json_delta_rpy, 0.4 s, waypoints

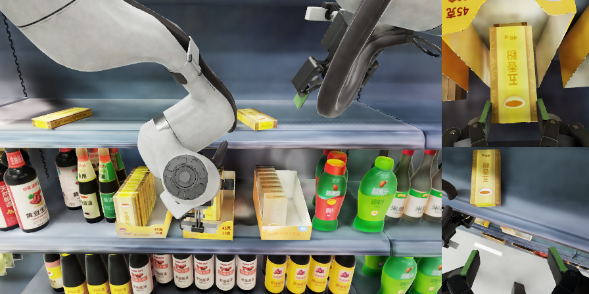R 462 -163 402, 54 20 -82, 35 -94 0, 86. L 569 64 148, 85 -6 -53, 8 100 2, 56. Camera -74 27 520, 93 1 -37, 1 -100 0

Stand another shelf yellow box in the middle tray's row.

{"right": {"position": {"x": -0.3, "y": 0.0, "z": -0.3}}, "left": {"position": {"x": 10.6, "y": -1.0, "z": -20.7}, "rotation": {"roll": -0.4, "pitch": -1.1, "yaw": 1.0}, "grip": 0.50}}
